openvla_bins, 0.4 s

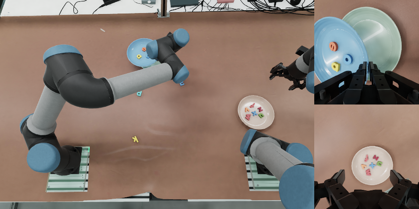R 568 -99 863, 1 33 94, 82 54 -20, 85. L 6 -271 1100, -36 10 93, 79 56 25, 6. Camera 1046, -2 -33 -94

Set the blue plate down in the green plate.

128 128 128 128 128 128 254 140 131 134 128 128 128 0
